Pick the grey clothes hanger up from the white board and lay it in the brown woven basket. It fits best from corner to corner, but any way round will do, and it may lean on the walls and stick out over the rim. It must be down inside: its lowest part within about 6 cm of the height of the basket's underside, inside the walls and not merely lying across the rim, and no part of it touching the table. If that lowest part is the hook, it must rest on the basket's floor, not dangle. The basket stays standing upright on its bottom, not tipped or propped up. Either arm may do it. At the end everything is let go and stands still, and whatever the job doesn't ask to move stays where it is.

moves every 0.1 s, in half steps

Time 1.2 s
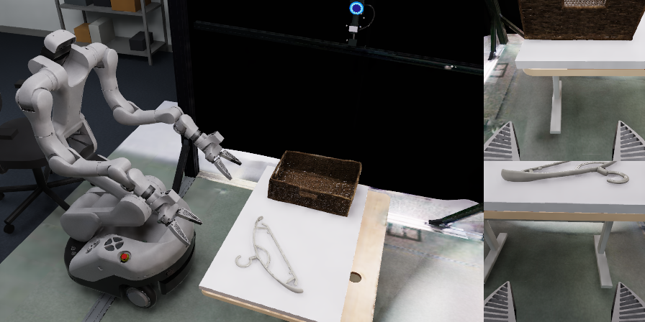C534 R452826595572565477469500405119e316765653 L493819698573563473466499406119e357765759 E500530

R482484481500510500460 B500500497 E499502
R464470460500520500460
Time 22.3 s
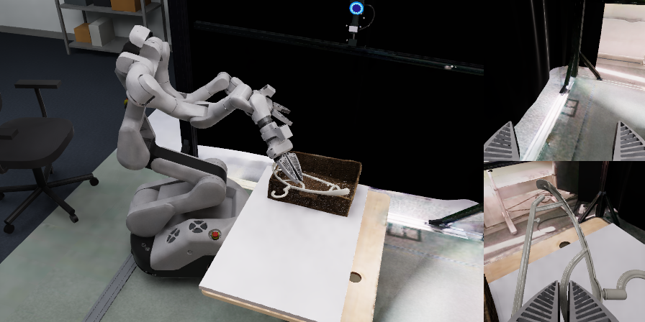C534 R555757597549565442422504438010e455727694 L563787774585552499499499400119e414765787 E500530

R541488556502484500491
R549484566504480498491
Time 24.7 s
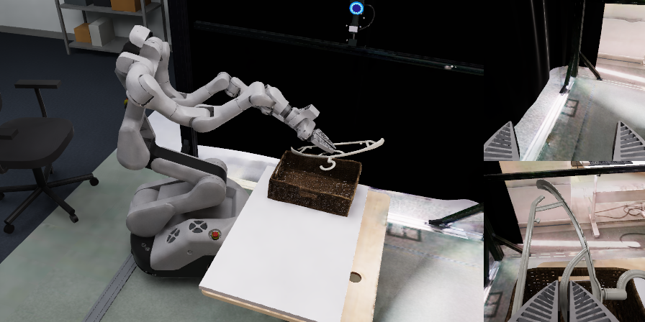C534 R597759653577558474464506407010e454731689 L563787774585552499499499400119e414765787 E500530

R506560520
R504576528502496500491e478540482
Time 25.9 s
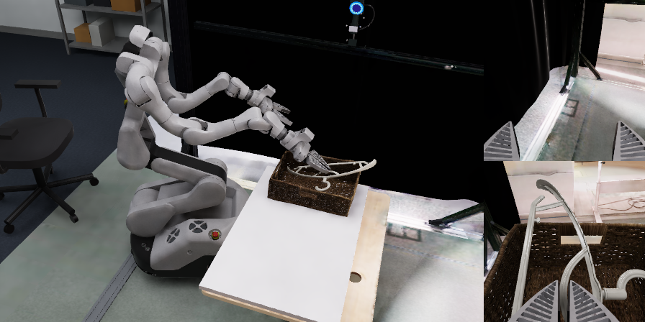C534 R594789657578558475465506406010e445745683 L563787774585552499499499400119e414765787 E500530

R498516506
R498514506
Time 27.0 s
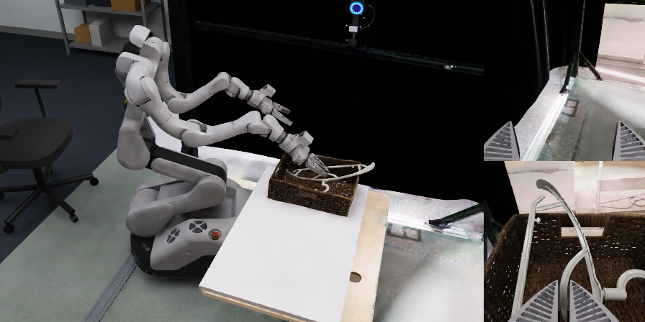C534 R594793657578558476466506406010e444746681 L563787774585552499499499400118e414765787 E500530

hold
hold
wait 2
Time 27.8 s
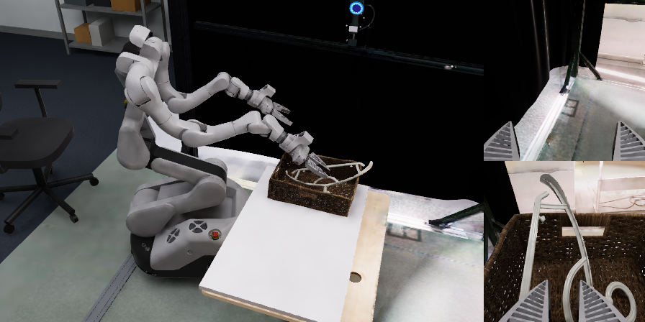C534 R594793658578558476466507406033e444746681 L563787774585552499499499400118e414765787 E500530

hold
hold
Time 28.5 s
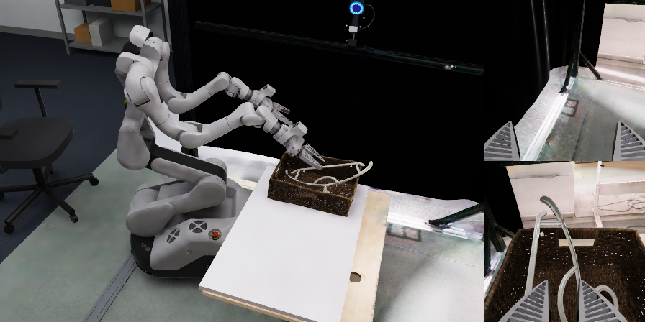C534 R586778656578558476466507406033e441749682 L563787774585552499499499400118e414765787 E500530

R456414454
R464414448
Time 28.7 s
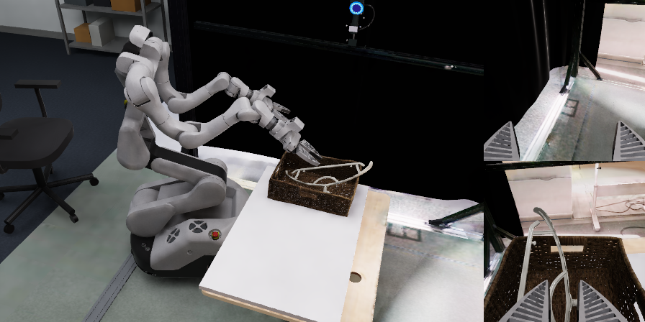C534 R581771651578558476466507406033e442748682 L563787774585552499499499400118e414765787 E500530

R471410442e530484476
R475408438e537488434
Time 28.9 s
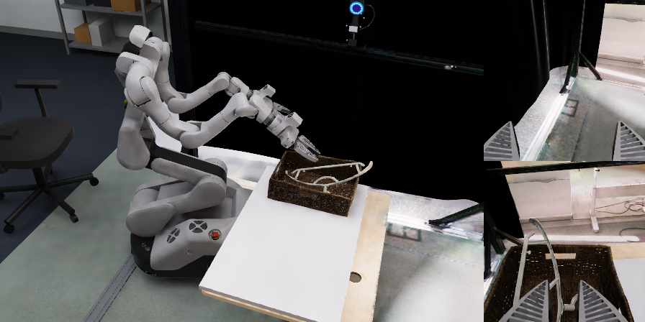C534 R579762647578559477467508406033e445747679 L563787774585552499499499400118e414765787 E500530

R486440454
R494472464494502500500
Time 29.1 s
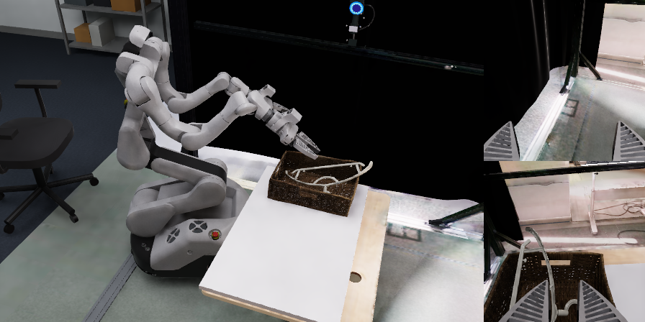C534 R578758643578558476466507406033e447746674 L563787774585552499499499400118e414765787 E500530

R498492484
R498498496
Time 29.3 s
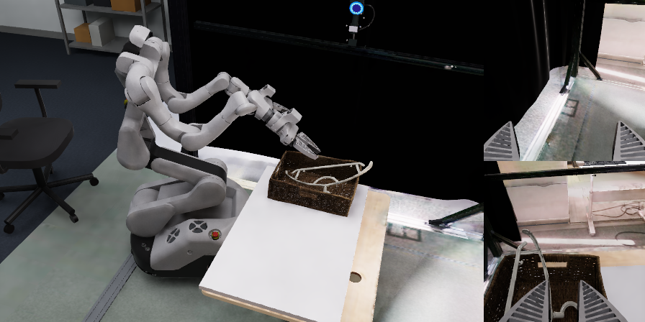C534 R577757642578558476466507406033e447746673 L563787774585552499499499400118e414765787 E500530

hold
hold
hold
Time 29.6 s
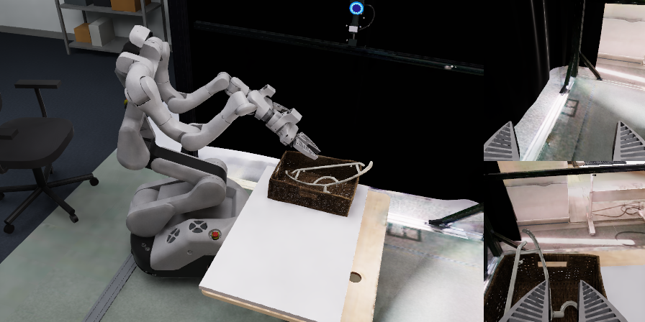C534 R577757642578558476466506406033e447746673 L563787774585552499499499400118e414765787 E500530

hold
hold
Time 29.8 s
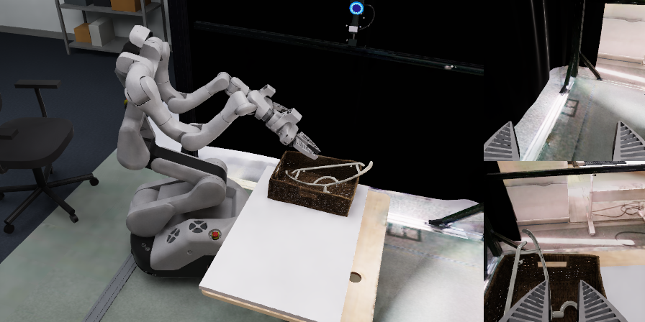C534 R577757642578558476466506406033e447746673 L563787774585552499499499400118e414765787 E500530

hold
hold
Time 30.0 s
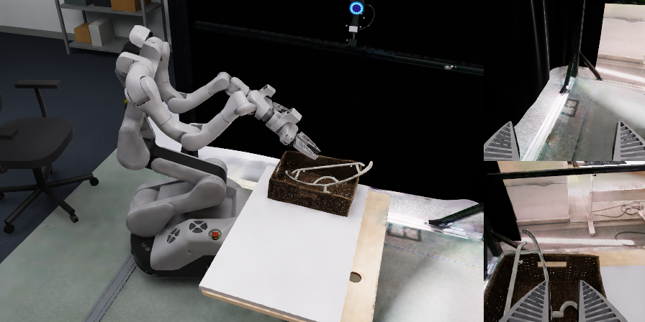C534 R577757642578558476466506406033e447746673 L563787774585552499499499400118e414765787 E500530

hold
hold
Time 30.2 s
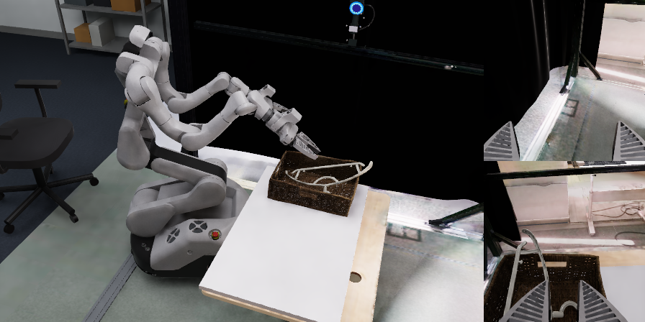C534 R577757642578558476466506406033e447746673 L563787774585552499499499400118e414765787 E500530

hold
hold
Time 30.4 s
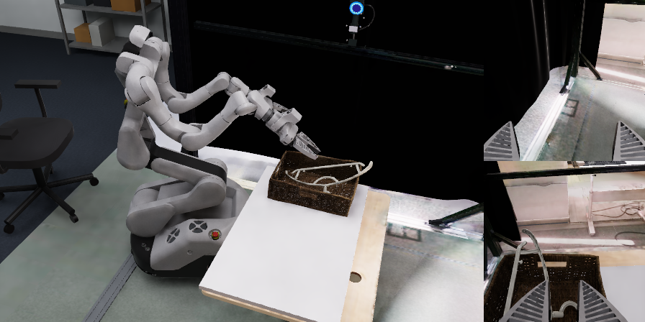C534 R577757642578558476466506406033e447746673 L563787774585552499499499400118e414765787 E500530

hold
hold
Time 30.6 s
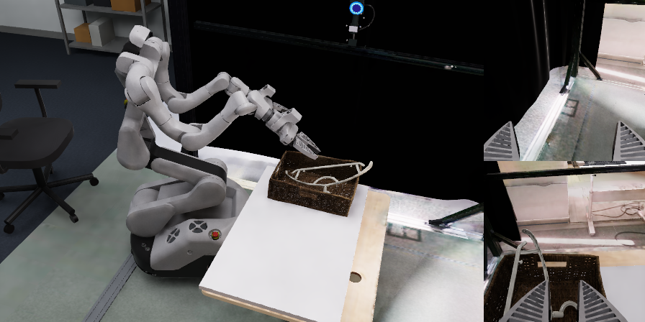C534 R577757642578558476466506406033e447746673 L563787774585552499499499400118e414765787 E500530

done
